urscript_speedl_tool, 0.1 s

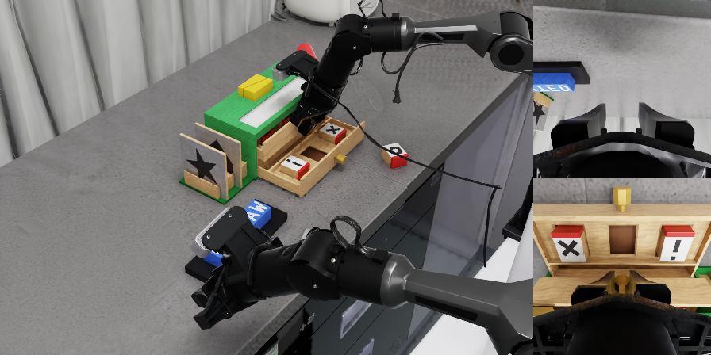R 79 731 1058, -27 94 20, -59 1 -81, 17. L -75 689 611, -61 67 43, -57 0 -82, 40. Camera 806, 0 63 78, 100 0 0

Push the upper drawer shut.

speedl(in_tool([-0.023, -0.001, 0.013, 0.00, 0.00, 0.00]), a=5) # right
rq_move(255) # right
speedl(in_tool([0.000, 0.000, 0.000, 0.00, 0.00, 0.00]), a=5) # left
rq_move(138) # left
